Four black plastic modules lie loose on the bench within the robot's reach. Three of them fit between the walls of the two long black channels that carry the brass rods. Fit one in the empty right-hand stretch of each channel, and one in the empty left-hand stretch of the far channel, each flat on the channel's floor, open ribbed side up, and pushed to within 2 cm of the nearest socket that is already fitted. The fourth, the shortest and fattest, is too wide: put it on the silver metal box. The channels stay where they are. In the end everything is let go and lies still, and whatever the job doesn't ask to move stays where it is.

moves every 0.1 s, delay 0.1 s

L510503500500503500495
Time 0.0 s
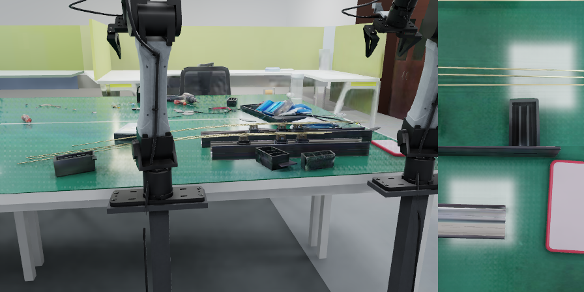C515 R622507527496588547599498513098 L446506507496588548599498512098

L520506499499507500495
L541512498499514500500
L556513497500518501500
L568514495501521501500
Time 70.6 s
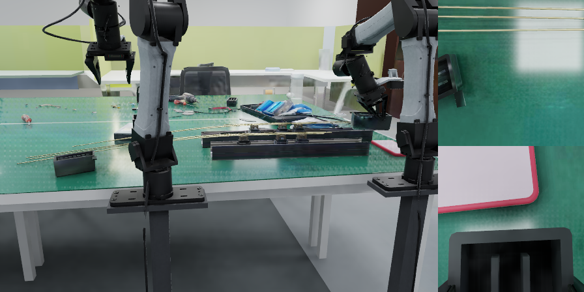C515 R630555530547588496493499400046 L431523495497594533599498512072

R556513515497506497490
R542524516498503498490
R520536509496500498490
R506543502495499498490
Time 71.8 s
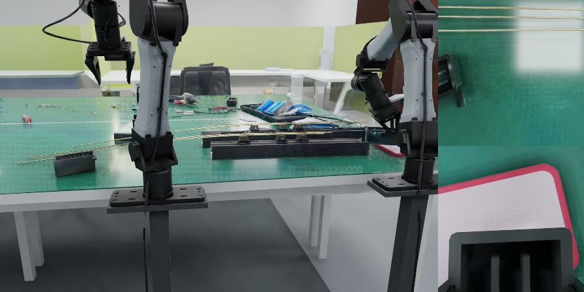C515 R641569534547588492484500401046 L431523495497594533599498512072

R497508494498498499490
R498508491497495499490
R498507488497493499490
R498501491499491499490
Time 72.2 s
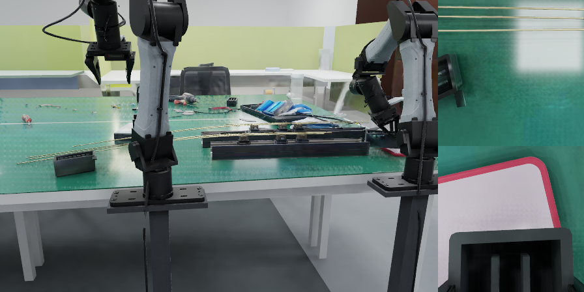C515 R640571532547587490484497401046 L431523495497594533599498512072

R498498495500493499490
R497498498499495499490
R497500500499496498490
R497501500499496498490
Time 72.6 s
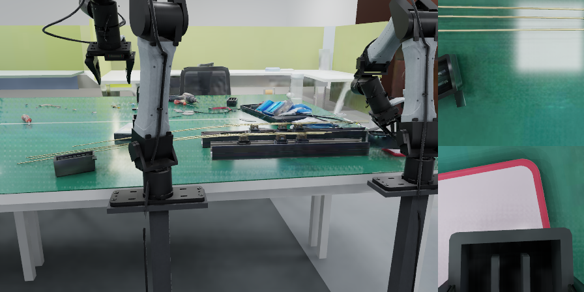C515 R640571530547588492488498401046 L431523495497594533599498512072

R498501500499497498490
R498501499499497498490
R499501499
R499501498
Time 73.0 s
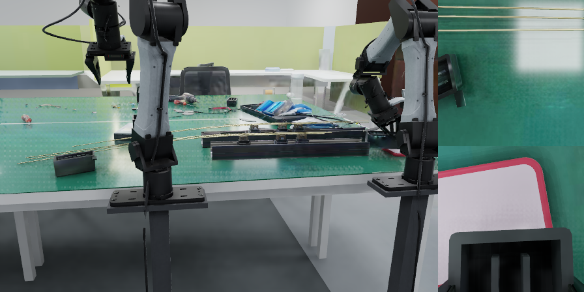C515 R640571531548587493490498401046 L431523495497594533599498512072

hold
hold
hold
hold
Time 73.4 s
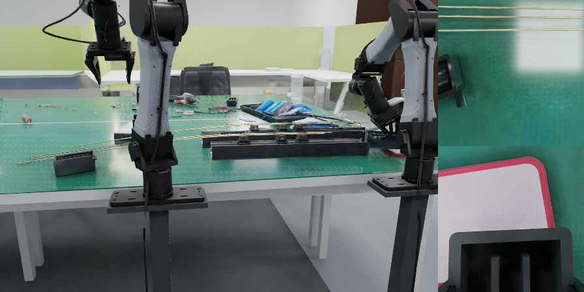C515 R640571531549587494491498400046 L431523495497594533599498512072

R499501496499499500490
R498501494499498500490
R495501497499495501490
R491501501499493501490
R487502505498492501490
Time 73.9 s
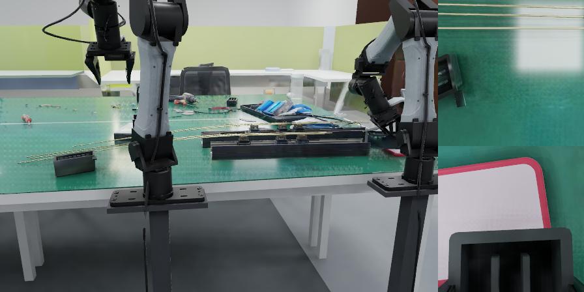C515 R639570530550587496493499400046 L431523495497594533599498512072

R484502506499492501490
R482503507499493502490
R482504508500494502490
R482505508500495502490
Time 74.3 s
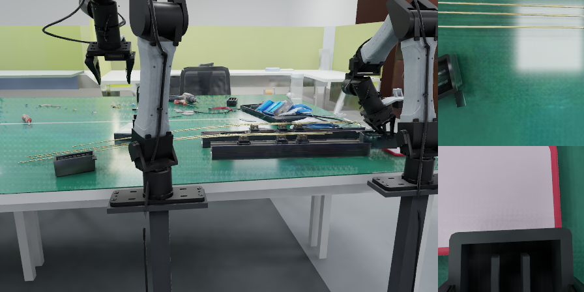C515 R635570531550586500503498400046 L431523495497594533599498512072

R481507507500496501490
R482508505
R483510504
R489509504
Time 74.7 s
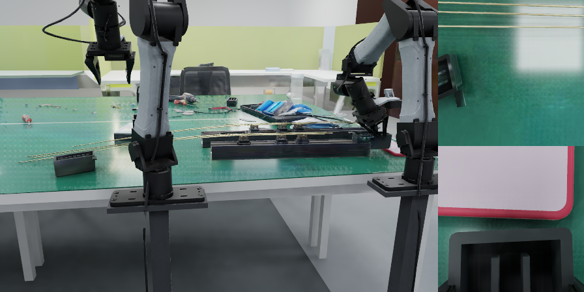C515 R629571532550586503511497401046 L431523495497594533599498512072

R494507504501503502490
R497505504501503502490
R498504504501503502490
R498504503500503502490
R498504504501503502490
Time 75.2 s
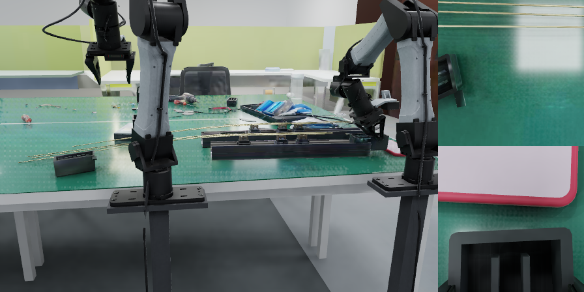C515 R627572532550586503511497401046 L431523495497594533599498512072

R498504504501503501490
R499502504
R500500504
R499498505
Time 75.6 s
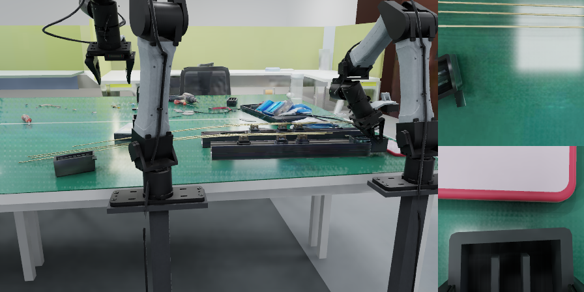C515 R627574532550587501509496401046 L431523495497594533599498512072

R500497504
R500497503
R500498504
R500498503
hold
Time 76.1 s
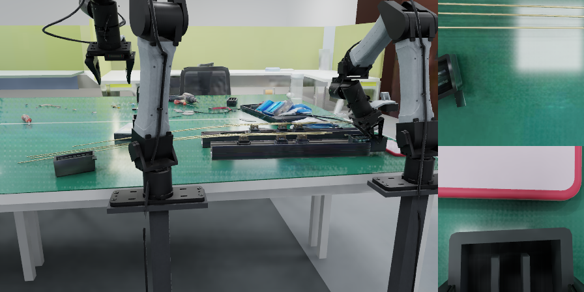C515 R627573533549587502509497400046 L431523495497594533599498512072

hold
hold
hold
R500499500500500500530
R500499500500500500530
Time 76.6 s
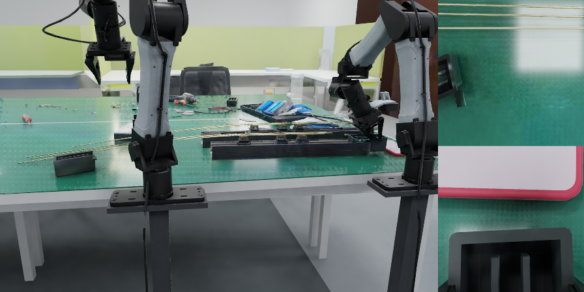C515 R627573533549587502509497400048 L431523495497594533599498512072

R500500500500500500524
R501502497
R501503496
R501503496
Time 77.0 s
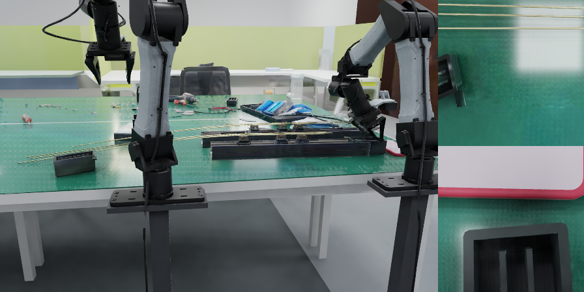C515 R626572534549587503509499400075 L431523495497594533599498512072

R506504496498499505500
R512506497497499510500
R523508496496499522500
R528509496495497531500
R526507496496495534500
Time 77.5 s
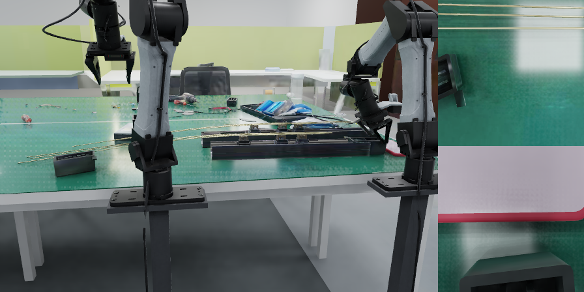C515 R633574534539592500504498400075 L431523495497594533599498512072

R517507499497492535500
R506504504500490529500
R501502508501490524500
R493504514500491519500
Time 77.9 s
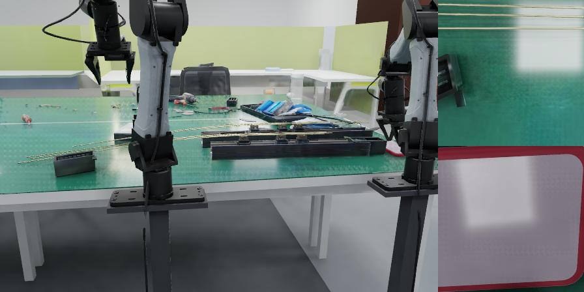C515 R643576533511599497504497400075 L431523495497594533599498512072

R491504522500494516500
R487503529501495515500
R485502530500497514500
R479501521501498511500
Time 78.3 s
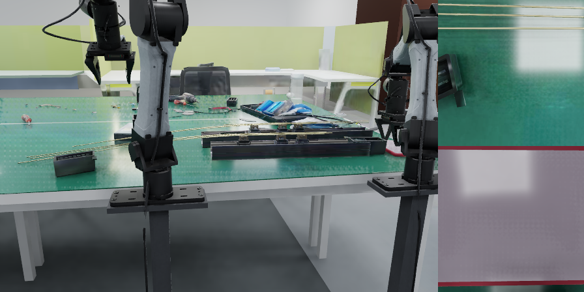C515 R642578540497600496508496400075 L431523495497594533599498512072

R472500511501498508500
R466498503501498505500
R462497500501499504500
R458497496500501504500
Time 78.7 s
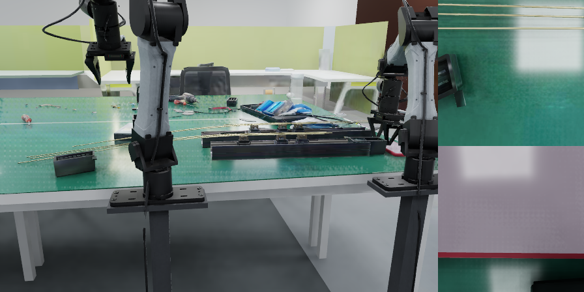C515 R636578543492600496511497401075 L431523495497594533599498512072

R454495493500502504500
R447495492501502505500
R443496491500502505500
R447495491500503505500
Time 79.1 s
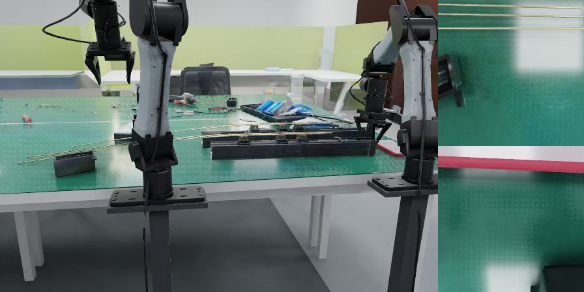C515 R623577543494600496512497401075 L431523495497594533599498512072

R450494492500503505500
R456494492500503505500
R462496491500503505500
R470495492500503505500
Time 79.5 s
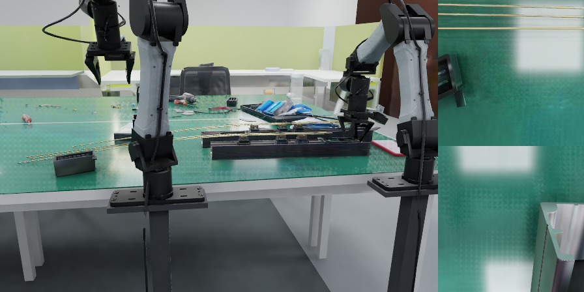C515 R610576542494600496512497401075 L431523495497594533599498512072

R472496492500502505500
R478496493500502505500
R484497494500501505500
R489497495500501505500
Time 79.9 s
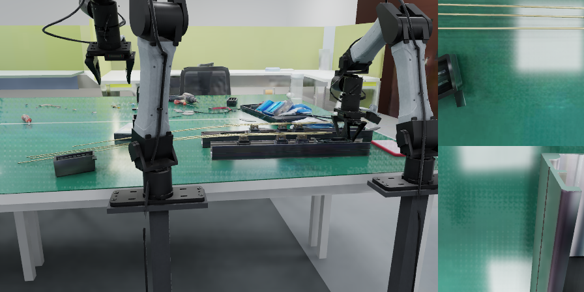C515 R605576541494600496511497401075 L431523495497594533599498512072

R489497495500500505500
R489497495500500505500
R489497495500500505500
R490497495500500504500
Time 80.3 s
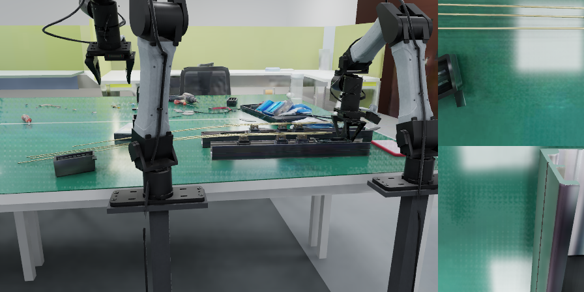C515 R604576541493600497510497401075 L431523495497594533599498513072

R493498496499499503500
R497499498
hold
hold
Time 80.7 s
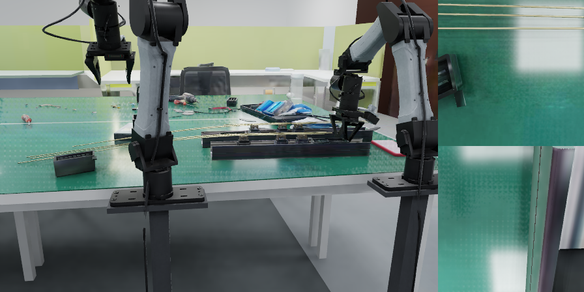C515 R602575540490599497510498401075 L431523495497594533599498513072

hold
R503489500 L495504500498506500522
R506478501 L490508499496512500522
R510459504 L479516499493525500510
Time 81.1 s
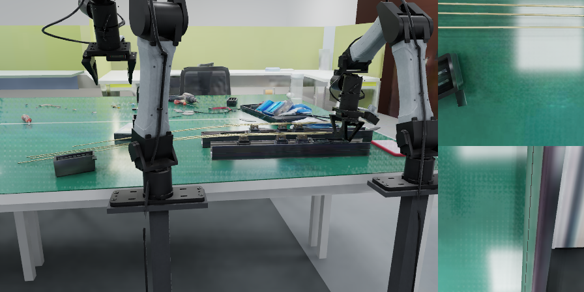C515 R602575539489599494510495401075 L430524495498595531599498511089

R515444512506499499500 L471520499491537501500
R522443508508490495500 L465524500490548502500
R530451500508481490500 L462526501489556504500
R540453489510466484500 L460526500490559507500
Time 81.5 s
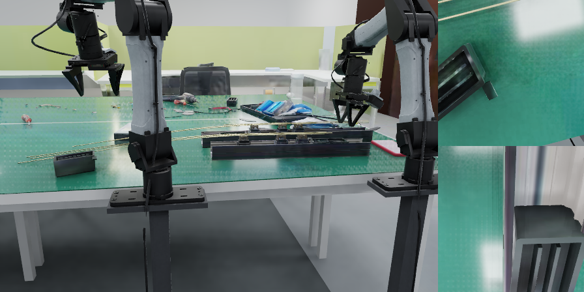C515 R604560537488599493514494401075 L419532494507598518598496482094

R550451482512455478500 L459526497490559509500
R557446478516448476500 L463522495491553510500
R560447473516445474500 L466519495493547509500
R556457472513450475500 L474513497495537508500
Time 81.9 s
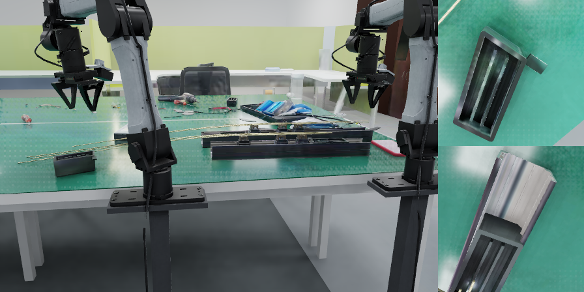C515 R614543530502600507552505415075 L408541494508600503576496435094

R550465475511454477500 L479510498497528507500
R539477481506464481500 L487505500498518505500
R530485487503472484500 L492503500499511502500
R521494495500482488500 L495503500499506501500
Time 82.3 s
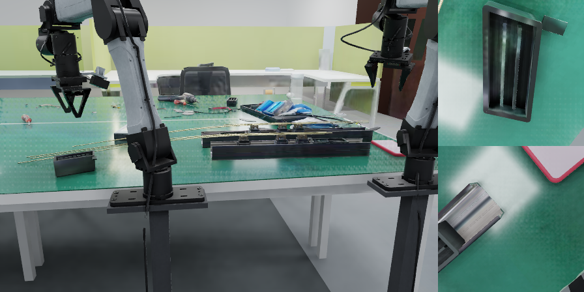C515 R626530522511596526582506444075 L403544493502600498557498418094

R516499499499490491500 L496502501500504501500
R512501501499495493500 L496501501500503501500
R511501501499498494500 L497501502
R511501501499500495500 L497501501
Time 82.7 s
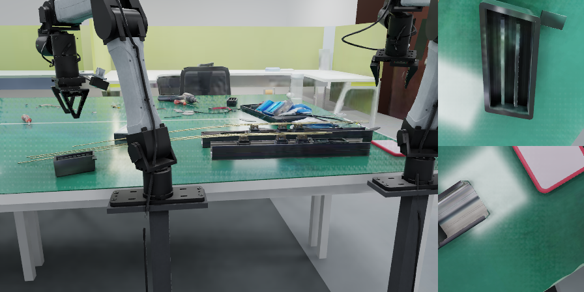C515 R628529521512595528589502454075 L403544492502600498554497416094

R511500501500501495500 L498500501
R510500501500501496500
R507501501499501497500
R504501500
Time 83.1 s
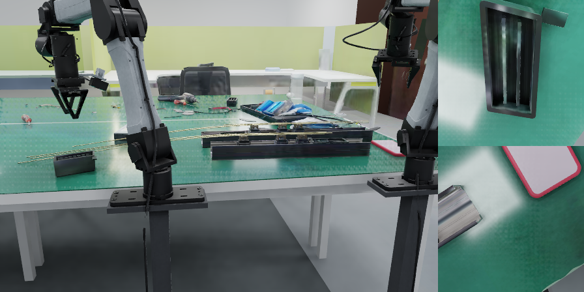C515 R630529521515595528589500455075 L402544493501600498553497415094

hold
hold
hold
hold
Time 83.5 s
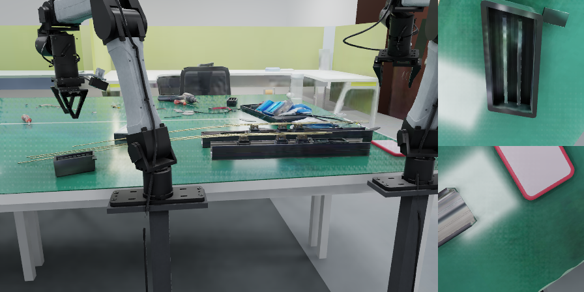C515 R631529521516595528589498454075 L402544493501600498553498415094

L500509500
L500518499
L504536495
L509551490497499496500
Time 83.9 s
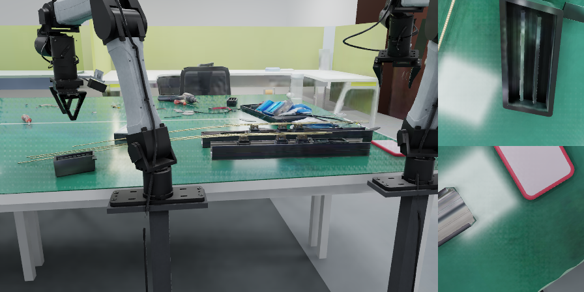C515 R631529521516595527589498454075 L400547495498600501553502415094

L511555488497500496500
L511553487497500496500
L512548488497500496500
L512545489496500496500
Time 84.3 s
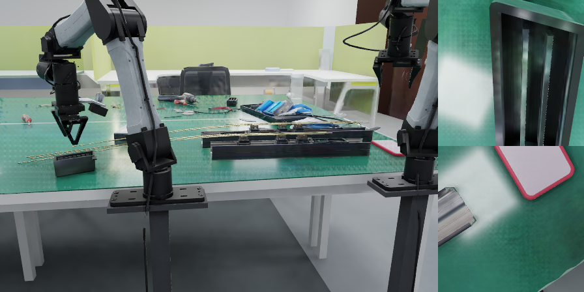C515 R631529521516595527589498454075 L399563494497600501554502416094

L512538490496500495500
L512532491496500495500
L511521492497500496500
L511514492497500496500
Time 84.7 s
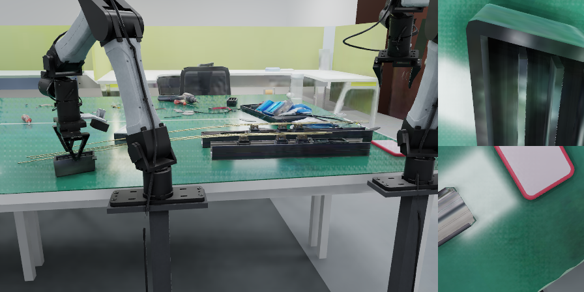C515 R631529521516595527589498454075 L400573493498600500554501416094

L511509492497500496500
L510509492497500497500
L510509492497500497500
L511509492497500497500
L508506494498500497500
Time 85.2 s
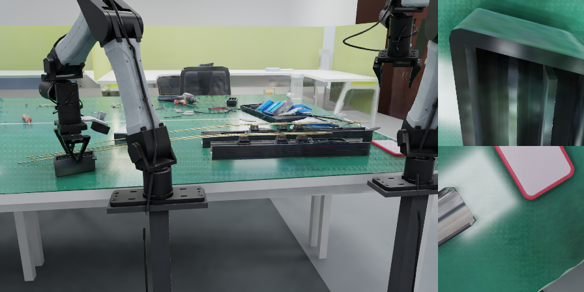C515 R631529521516595527589498454075 L401574492499600499554499416094

L505503497
L503501499
L503501499
L502501499
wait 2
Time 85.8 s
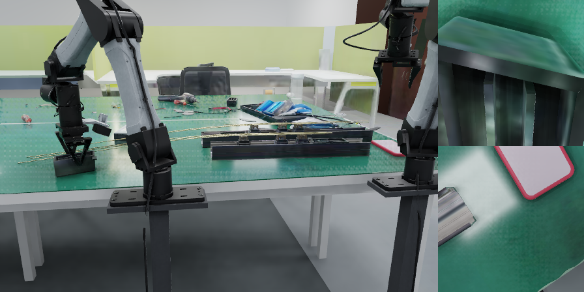C515 R631529521516595527589498454075 L402576491501600498554498416094

hold
hold
L500500501501500500460
L500500501501500500460
L501500500500500500460
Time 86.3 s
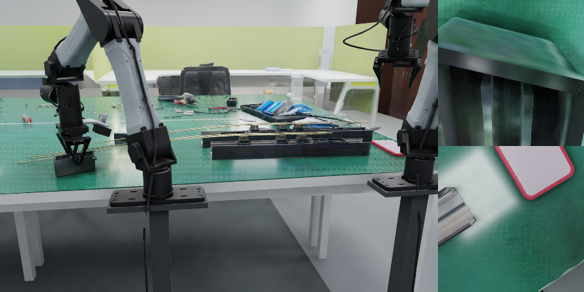C515 R631529521516595527589498454075 L402576491501600498554497416064

L500499501500500500460
L500499501501500500460
L500499501501500500460
L500499501500500500460
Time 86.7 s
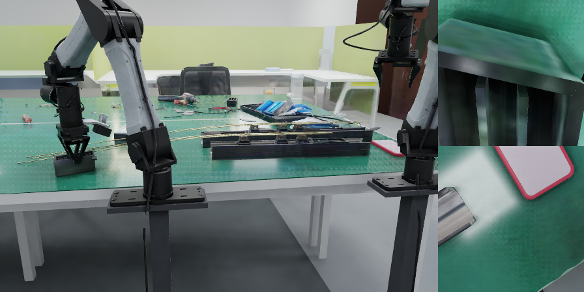C515 R631529521516595527589498454075 L402576491501600497554497416047

L501489501
L502478501
L514462503501495501490
L521447508503490504490
L538445514506481507490
